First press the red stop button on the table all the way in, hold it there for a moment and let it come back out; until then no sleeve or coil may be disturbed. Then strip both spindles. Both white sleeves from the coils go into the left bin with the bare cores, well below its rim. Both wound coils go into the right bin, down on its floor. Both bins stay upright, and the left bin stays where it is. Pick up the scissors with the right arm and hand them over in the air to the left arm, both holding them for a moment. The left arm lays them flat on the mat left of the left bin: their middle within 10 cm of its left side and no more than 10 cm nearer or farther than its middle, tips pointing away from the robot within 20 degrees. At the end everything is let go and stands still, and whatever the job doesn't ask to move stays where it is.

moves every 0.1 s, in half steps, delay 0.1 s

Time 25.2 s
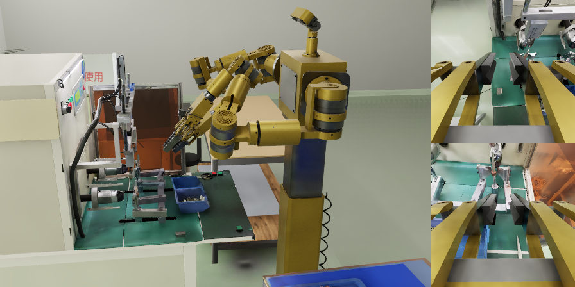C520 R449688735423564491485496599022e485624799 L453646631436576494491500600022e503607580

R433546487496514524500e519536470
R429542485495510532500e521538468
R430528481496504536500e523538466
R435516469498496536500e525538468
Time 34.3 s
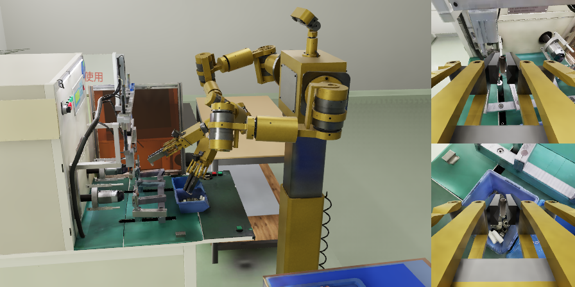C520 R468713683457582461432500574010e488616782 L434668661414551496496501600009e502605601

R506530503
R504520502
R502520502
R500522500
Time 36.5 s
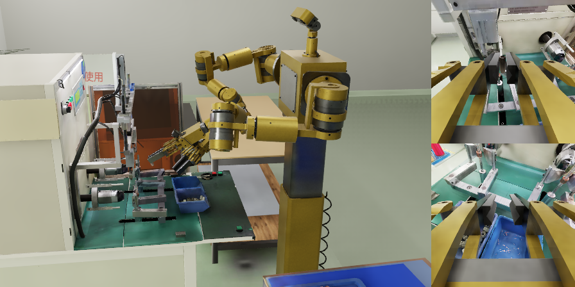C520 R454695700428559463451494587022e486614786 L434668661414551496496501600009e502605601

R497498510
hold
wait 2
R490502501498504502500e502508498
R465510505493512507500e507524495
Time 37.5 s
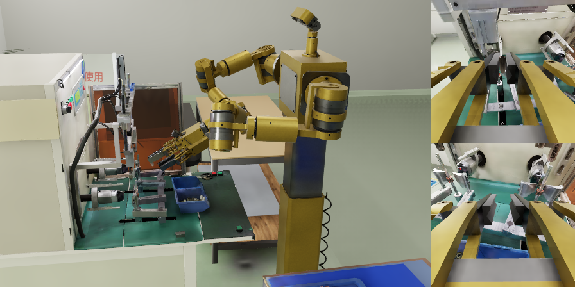C520 R436696706414543473469498595022e489625785 L434668661414551496496502600009e502605601

R426536557489524529500e539584490
R444528555491518531500e543580492
R461520550495512532500e545574492
R480516540499506528500e543562494
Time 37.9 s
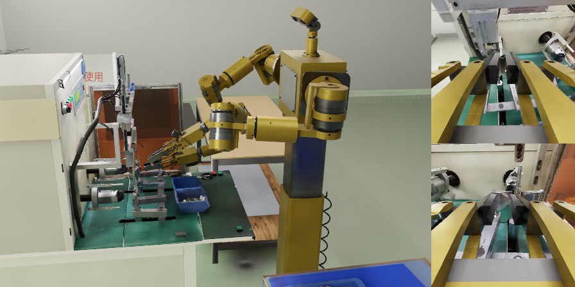C520 R419700717403519485485501599022e496641783 L434668661414551496496502600009e502605601

R491512529500504520500e534548497
R500510516501502510500e522528498
R503506506e508510499
hold
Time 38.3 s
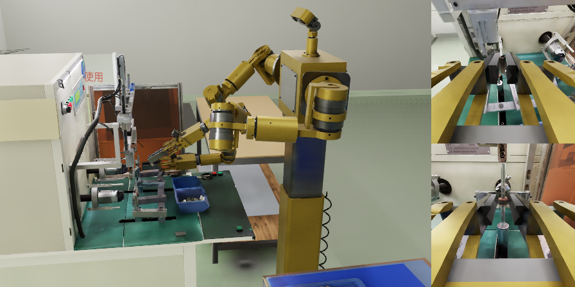C520 R417702723401506488488499599022e502649782 L434668661414551496496502600009e502605601

hold
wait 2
L536560524499504486500e502522516
L627684577500512456500e513570554
L712758610502516436500e526606579
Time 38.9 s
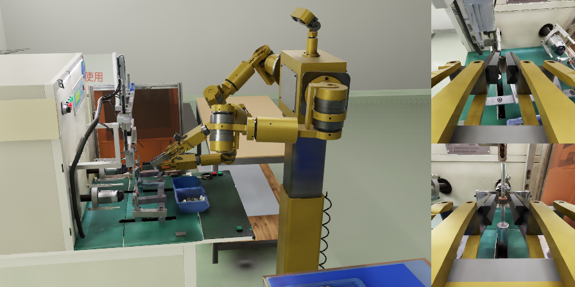C520 R417702723401506488488499599022e503650782 L441679665419558498499502600009e503608603

L644658569502510462500e521568552
L597588540500506478500e517542534
L556548520499502486500e510522519
L521516508
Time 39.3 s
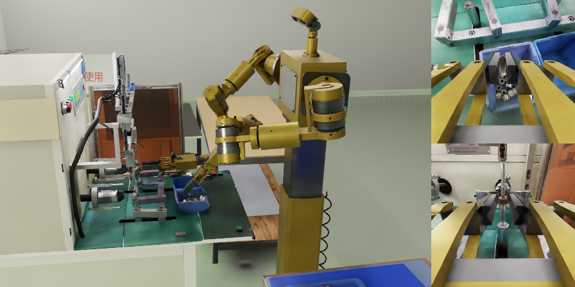C520 R417702723401506488488499599022e503650782 L469710678438578503506500600009e506621612

hold
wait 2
L498512500
L494524501
L494530499
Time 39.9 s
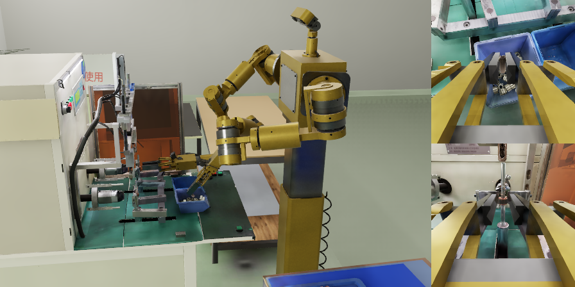C520 R417702723401506488488499599022e503650782 L470713679438579504506500600009e507623614

L496528498
L498522498
L498522498
L500526498
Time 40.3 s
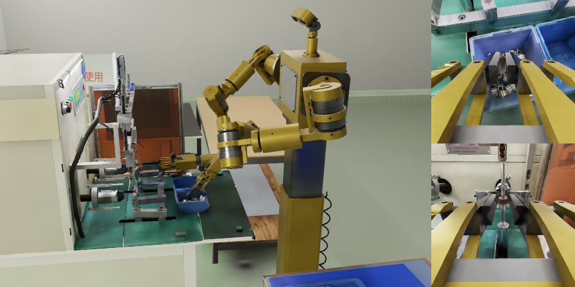C520 R417702723401506488488499599022e503650782 L469718679439579503506500600009e508626614

L500520498
L500512500
L500504500500500500514
L502502498500500500514
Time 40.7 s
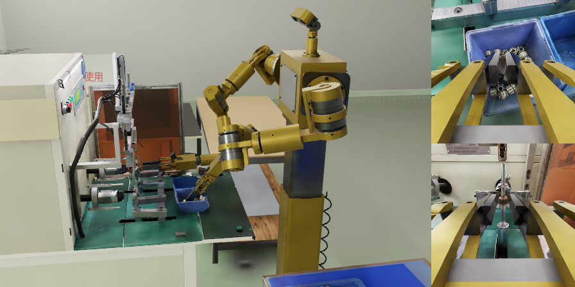C520 R417702723401506488488499599022e503650782 L469721679439579503506500600011e508628614

L500500500500500500510
hold
hold
hold
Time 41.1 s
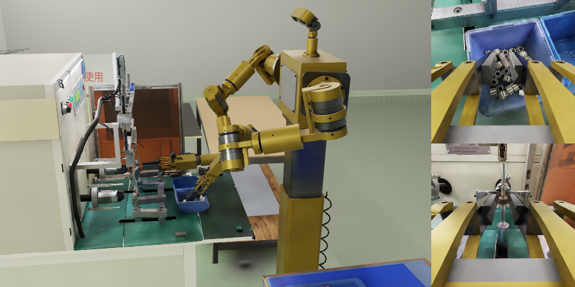C520 R417702723401506488488499599022e503650782 L469721679438579503506500600022e508627614

hold
L500472500
L500442500
L481422490500498516500
L464414476499494534500
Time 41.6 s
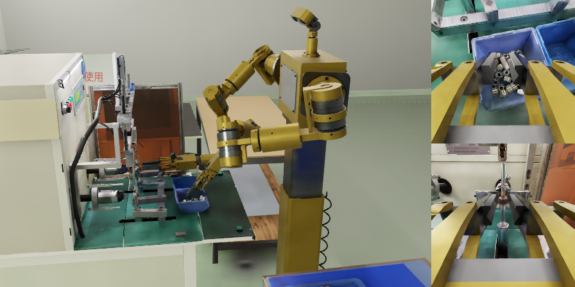C520 R417702723401506488488499599022e503650782 L468714678437577503505500600022e507624613

L452430459498494538500
L437440445498494536500
L432446437496492536500
L430444437498492538500e499522472
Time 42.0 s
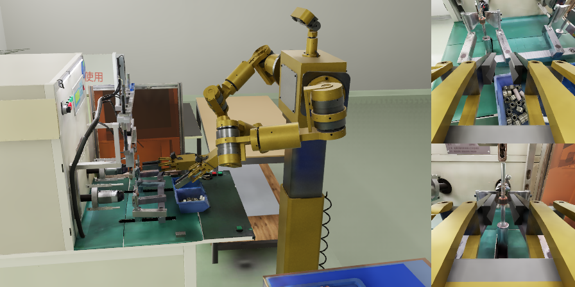C520 R417702723401506488488499599022e503650782 L456698669418557499499501600022e507623612

L463472464498498520500e500518478
L495502485
hold
hold
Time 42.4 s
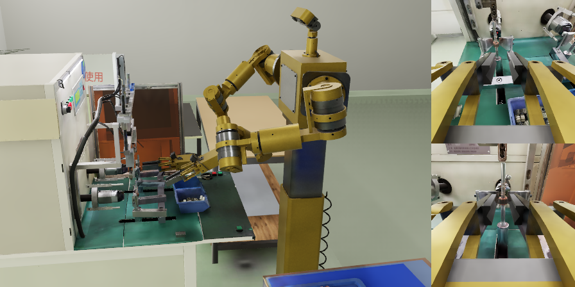C520 R417702723401506488488499599022e503650782 L450692662411546496497502600022e507626609

hold
L494504497500498502500e502504502
L485516492500494504500e505512509
L471528487499492508500e511524515
L460536482499490514500e514534519
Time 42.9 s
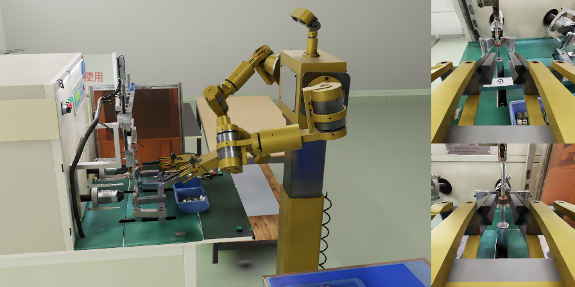C520 R417702723401506488488499599022e503650782 L447694661410544493494502600022e507628610

L452540477498490518500e520540524
L450538479496492522500e523546526
L448528481496492524500e529548529
L453520487497496526500e531548529
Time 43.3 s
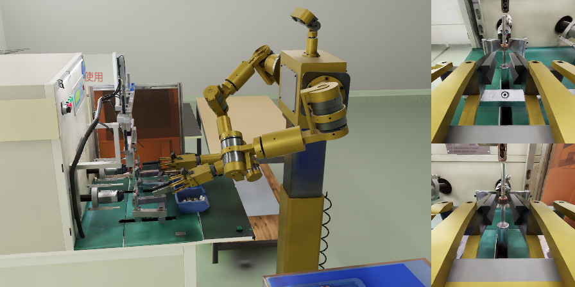C520 R417702723401506488488499599022e503650782 L436701656405530486486502599022e512636615

L458510494497500526500e531544527
L466502501498502524500e530540523
L475494506498504522500e526534519
L483492506498504516500e521524512
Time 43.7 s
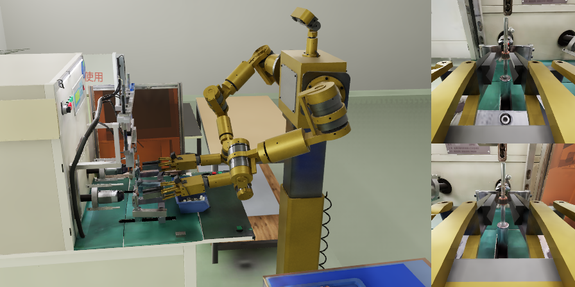C520 R417702723401506488488499599022e503650782 L427702655402511486486500599022e518644620

L489494505499502508500e511514507
L498498502e506506503
hold
hold
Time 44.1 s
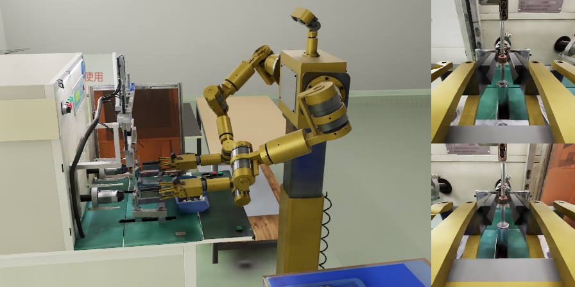C520 R417702723401506488488499599022e503650782 L425701656401506488488500599022e520647622

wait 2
R498500500 L498502500
R496502500 L496502500
R496504500 L496502500
R496502500 L496502500e507514489
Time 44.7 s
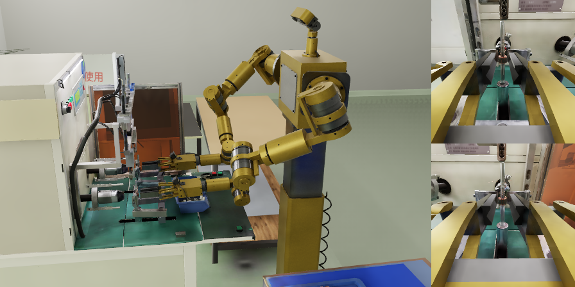C520 R416702723401505488488499599022e503650782 L424702656401506487487500599022e520648621

R496502500 L496502500e507516487
R496502500 L497508494
R496502500e505512509 L496506498
R496504500e505512509 L496504498
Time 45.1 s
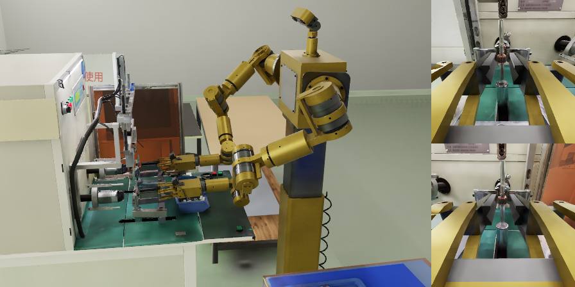C520 R416702723401505488488499599022e503650782 L424702657401506488488500599022e521649620

R495508506 L496502498
R496504502 L496502500
R496502500 L496502500e507514491
R496502500 L496502500e507514489
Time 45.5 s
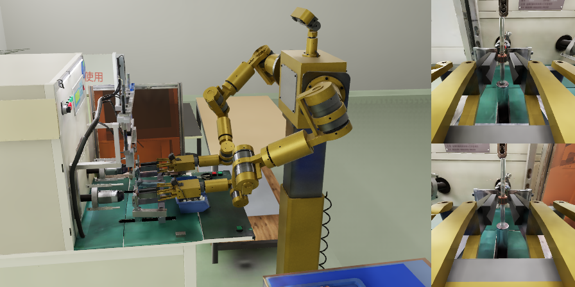C520 R415703723401505488488499599022e504651783 L423702657401505488488500599022e521650620

R496502500 L497506494
R494502499 L496504498
R494502499 L496502500
Re503510508 L496502500
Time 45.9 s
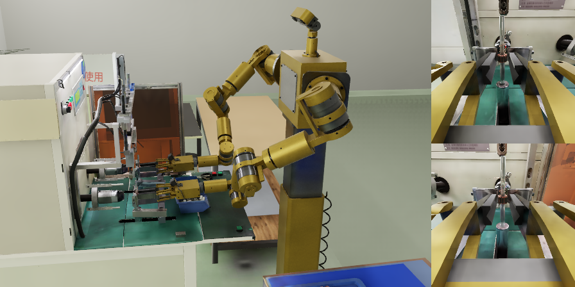C520 R414703723401505488488499599022e504652783 L422703656401505488488500599022e522651619

R498500500e505510511 L496500500
R495504506 L496500500
R494502501 L494500497
R494502499 L494500497e505510492
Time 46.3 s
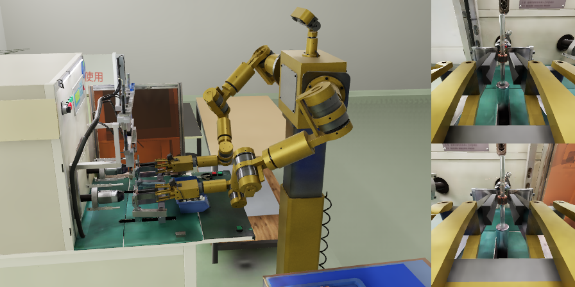C520 R413703722401505488488500599022e504653784 L421703656401506488488500599022e522652619

R496500500 L494500499e507510493
R496500500 L496504496
R500500500 L500500500
R500500500
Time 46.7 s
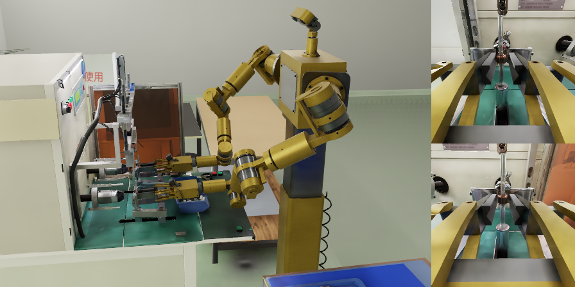C520 R412704722401505488488499599022e505653784 L421703656401505488488499599022e523653618

L500502498
R500500500 L502500498
hold
hold
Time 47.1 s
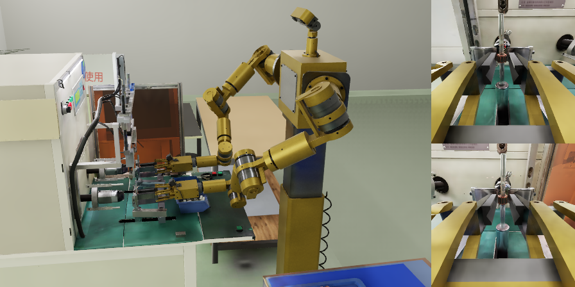C520 R412704722401505488488499599022e505653784 L421703656401506488488500599022e523653618

hold
R498500500
R496500500
R500500500
R500500500
R500500500
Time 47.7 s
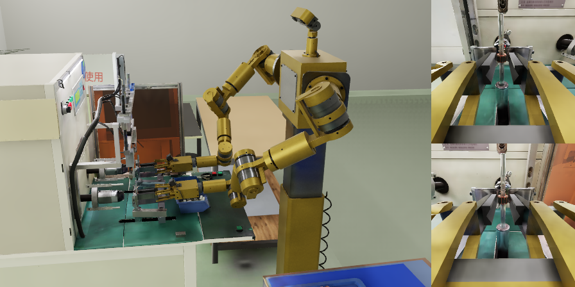C520 R412704722401505488488500599023e505653784 L421703656401506488488500599022e523653618

R502498502
hold
hold
R500500500500500500487 L500500500500500500488
R500500500500500500487 L500500500500500500488
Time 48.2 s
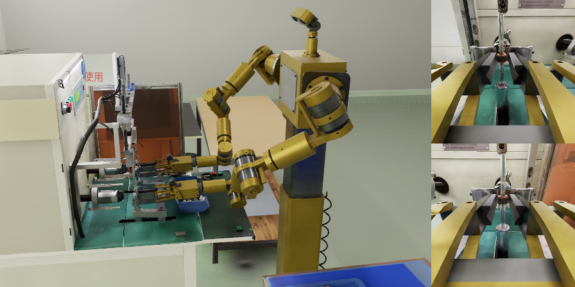C520 R412703722401505488488500599020e505653784 L421703656401506488488500599020e523653618

R500500500500500500493 L500500500500500500492
R500500500500500500495
R500500500500500500495
R500500500500500500495
R500492500500500500505 L500492500500500500505
R500486500 L500486500
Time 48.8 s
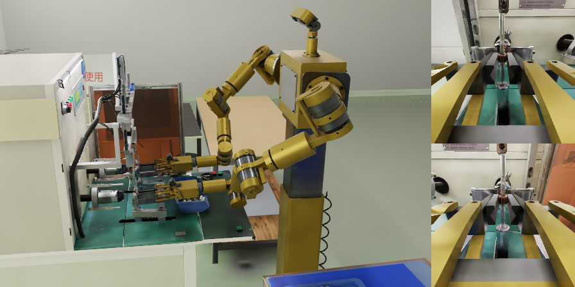C520 R413703722401505488488500599015e504652784 L421703656401506488488500599015e522652617

R500476500 L498476500
R498466500 L498466500
R496458502 L498458500
R498454502 L498456500
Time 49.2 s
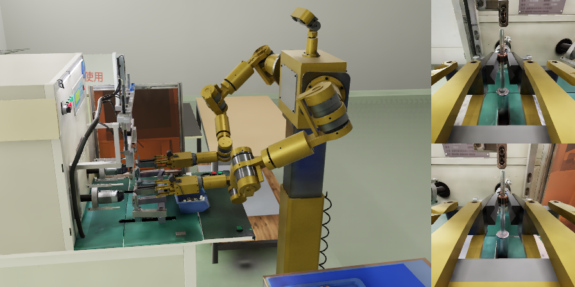C520 R413698722401506488488500599015e501649786 L421697656401506488488500599015e519649615

R498452500 L498452500
R496450500 L498450498
R496448500 L498452498
R498450500 L498452500
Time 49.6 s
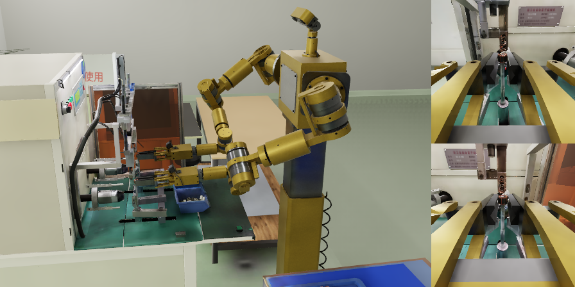C520 R413688722401505488488499599015e496644788 L421688656401506488488500599015e515643612

R504462500499500492500 L504464502501504494500
R512474501502498484500 L512474501497508488500
R530466503503498474500 L529470507494514477500
R546462503503498466500 L543466514495518469500
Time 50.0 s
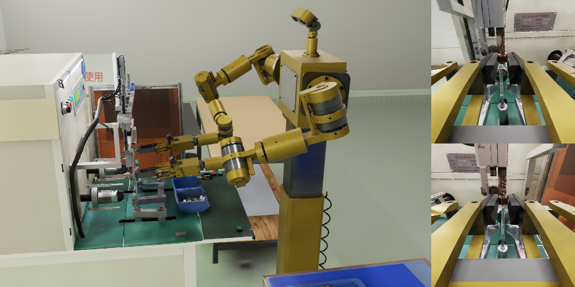C520 R416682723402516487487499599015e491635791 L424681658401513493493504600015e510635607

R553452493503496466500 L541458528495516467500
R557448490503498466500 L538454542495516469500
R529464493500498482500 L519466532500512484500
R503482494 L501484508
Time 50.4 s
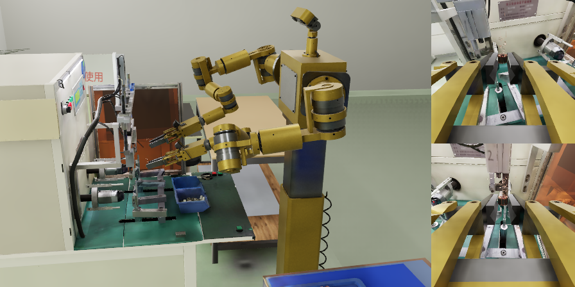C520 R427674722409540487485499599016e485622794 L433674664406535503506508599015e504622599

hold
hold
hold
R508522503505502492500e503508494
R532578503511504469500e509524491
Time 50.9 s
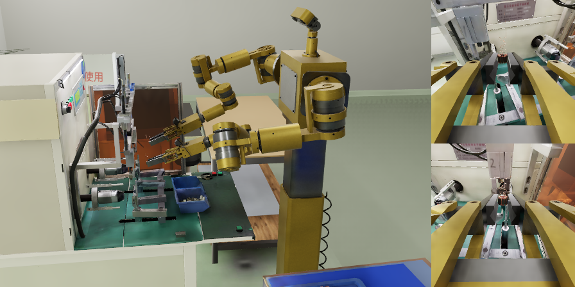C520 R427674722410541487485499599016e485622794 L433673664407536504507508599015e504620598

R573634497516504443500e515542487
R612654487513500429500e522554484
R638644471508496424500e523554486
R632606465503494434500e521546486
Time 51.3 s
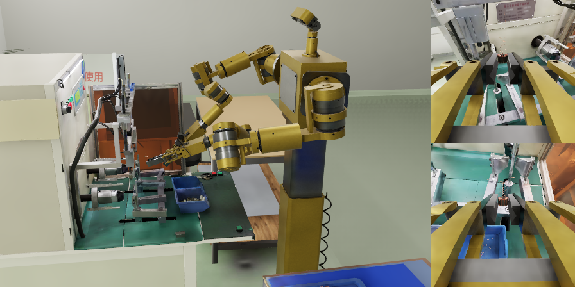C520 R446701720436576493482495598016e488629792 L433673664407536504507508599015e504620598

R591558471498496456500e515530491
R535520487498500482500e506514499
R506504499
hold
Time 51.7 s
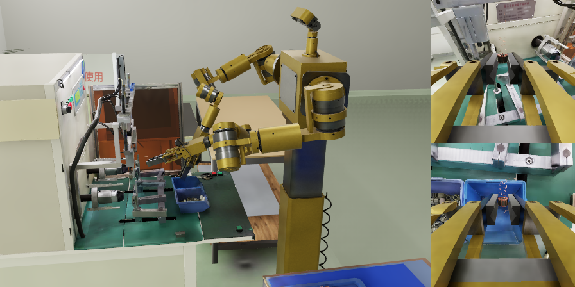C520 R461712716458590491479500598016e490635790 L433673664407536504507508599015e504620598

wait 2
R502512498
R504524498
R504530500
R504530500
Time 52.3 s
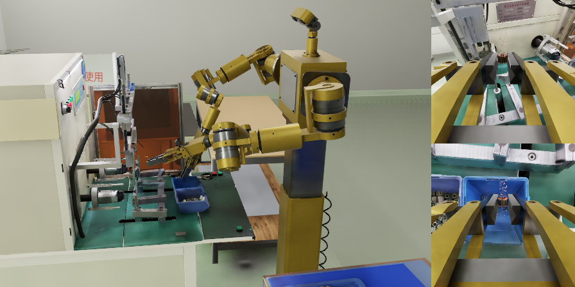C520 R461715715459591491479500598016e491636790 L433673664407536504507508599015e504620598

R506530501
R506528499
R506528499
R504528498
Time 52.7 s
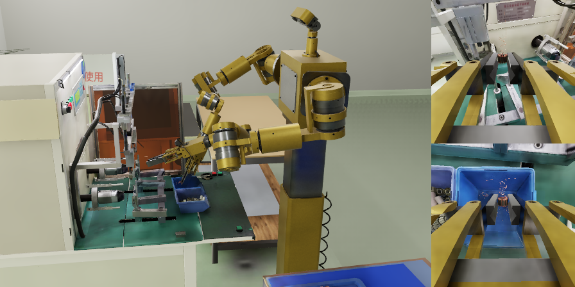C520 R462721715459591491479500598016e493639790 L433673664407536504507508599015e504620598

R504528500
R502526502
R502518502
R502512500
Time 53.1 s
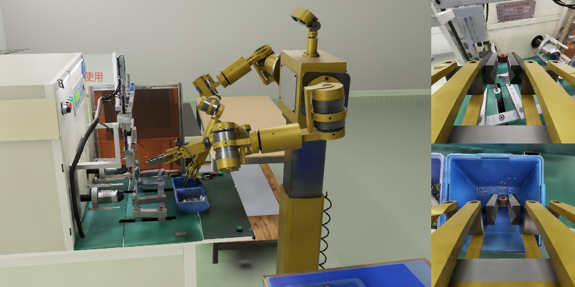C520 R462726715459591491479500598016e494642790 L433673664407536504507508599015e504620598

R500506500500500500514
R500502500500500500508
hold
hold
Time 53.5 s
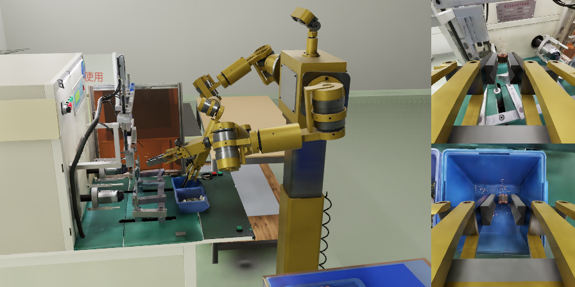C520 R462727715459591491479500598025e494642790 L433673664407536504507508599015e504620598

hold
hold
R500470500
R500440500
R501422506501500490500
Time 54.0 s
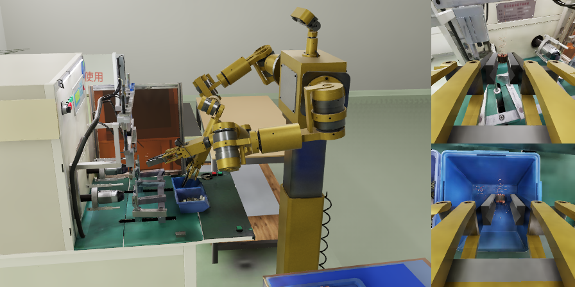C520 R463724716459591492479499598024e493640790 L433673664407536504507508599015e504620598

R509420515504500478500
R515428534505500470540
R525440553505500466540
R526448563505502470540
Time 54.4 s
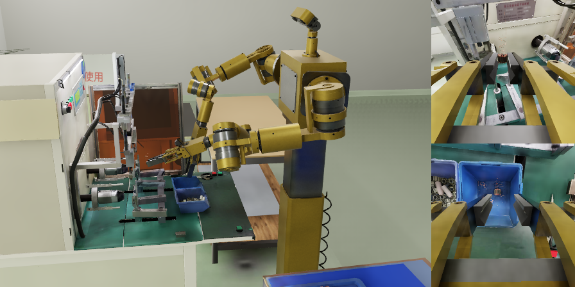C520 R468709721477597495478500597046e489631791 L433673664407536504507508599015e504620598

R528450563505502474526
R512472537503502488514
R495492510500502500505
hold
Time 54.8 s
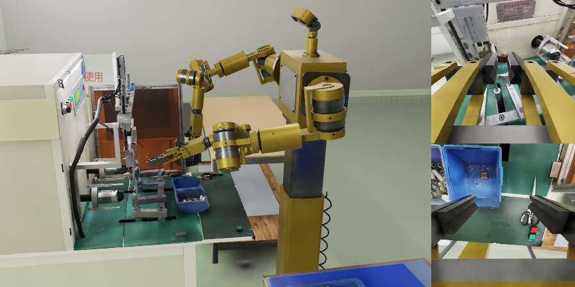C520 R472701731491600498479500598081e485627797 L433673664407536504507508599015e504620598

hold
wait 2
R499508508e497500512
R497530532499500506500e491502545
R505554567499500510500e489502585
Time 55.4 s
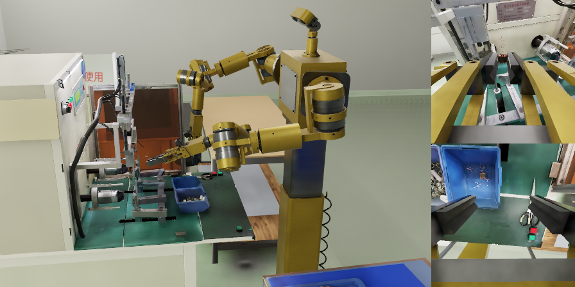C520 R472703732490599497479501598081e485627800 L433673664407536504507508599015e504620598

R532574602501500506500e491498614
R564582621502500498500e496494618
R583570617505498492500e504492603
R562544585505500492500e505492567
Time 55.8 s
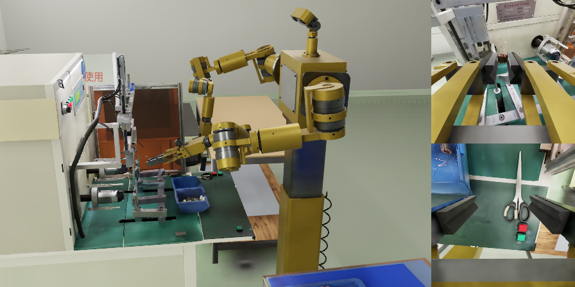C520 R482718751488599497479501598081e484626819 L433673664407536504507508599015e504620598

R526516537e503496528
R503502510
hold
hold
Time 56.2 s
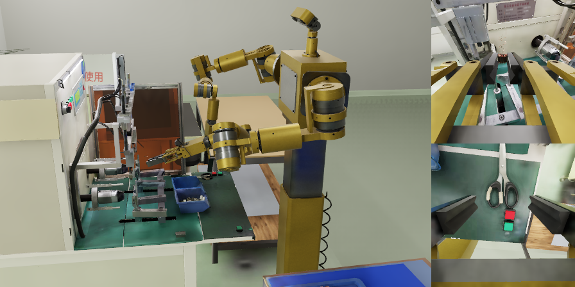C520 R488722759491600498479500598081e484626826 L433673664407536504507508599015e504620598

hold
L500504502498500500500e501502508
L499514510492500495500e502504516
L498528520487500489500e503504526
L501540532486502481500e505506535
L510552543482504474500e508508541
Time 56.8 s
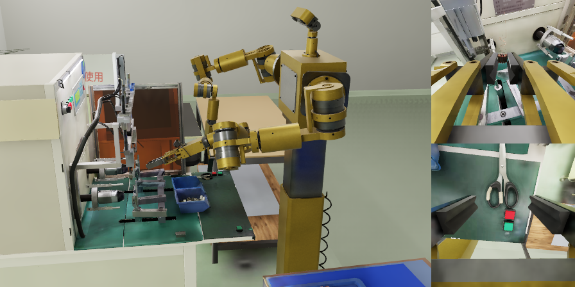C520 R488722759491600498479500598081e484626826 L432678666409542501508515598015e504621602

L521564554483506470500e511510549
L533572568485510464500e513510554
L548572579490514461500e515510554
L565572591494518457500e519510556
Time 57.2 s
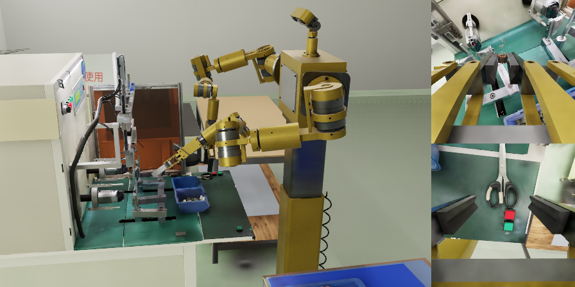C520 R488722759491600498479500598081e484626826 L438692678423563500520525595015e507623611

L581570598498520456500e521510556
L590560603502520456500e523510555
L594548604506522458500e523510551
L593536600510520465500e520508542
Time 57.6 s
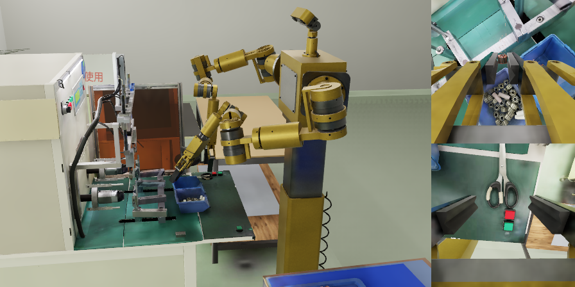C520 R488722759491600498479500598081e484626826 L455707698449585509542516589015e511625622

L582524585511516471500e517506534
L564514565510512479500e514504525
L536506538505506488500e509502515
L513502513e503502508
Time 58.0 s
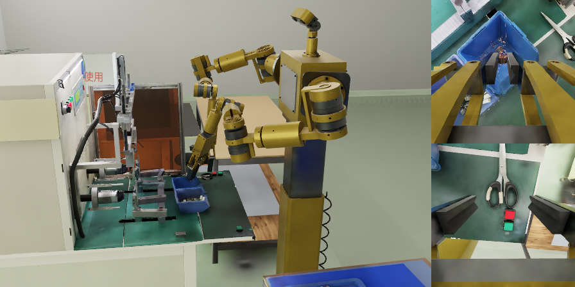C520 R488722759491600498479500598081e484626826 L470712714467592520554501584015e514626628

L504500504
hold
hold
hold
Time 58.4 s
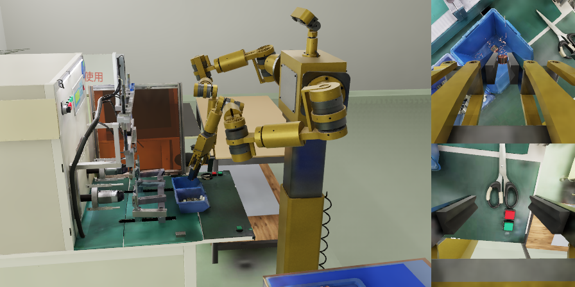C520 R488722759491600498479500598081e484626826 L472712715469593520554500584015e514626630

hold
R500508500 L498512500
R500514500 L496524498
R500516500 L498528496
R500518498 L500530498
R502510500 L500518498
